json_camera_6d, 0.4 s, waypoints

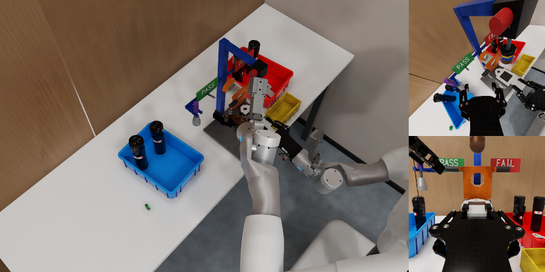R 192 -39 1227, -70 -69 20, 70 -60 39, 26. L 73 -64 1147, -26 -36 89, 95 7 31, 72. Camera 1183, 0 -55 -84
{"right": {"position": [0.192, -0.039, 1.227], "rotation": [0.149, -0.408, -0.901, 0.701, -0.599, 0.387], "gripper": 0.026}, "left": {"position": [0.073, -0.064, 1.147], "rotation": [0.178, -0.929, -0.324, 0.948, 0.074, 0.310], "gripper": 0.072}}

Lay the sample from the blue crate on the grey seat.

{"right": {"position": [0.192, -0.039, 1.226], "rotation": [0.148, -0.408, -0.901, 0.700, -0.600, 0.387], "gripper": 0.000}, "left": {"position": [0.071, -0.070, 1.140], "rotation": [0.539, -0.776, -0.328, 0.842, 0.484, 0.237], "gripper": 0.072}}
